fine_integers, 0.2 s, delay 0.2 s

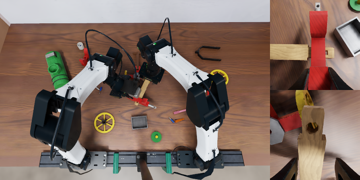R 358 -38 83, -6 8 -100, -40 -92 -4, 40. L 272 45 117, -24 -55 -80, -92 40 0, 20. Camera 56 27 794, 34 0 -94, 0 -100 0
35777,-3773,8340,-30151,6190,1162,4016,27206,4516,11668,14087,-21442,4659,1987

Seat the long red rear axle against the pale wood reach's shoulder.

36618,-3738,8160,-30007,6286,657,4048,27190,4467,11706,14069,-21412,4686,452
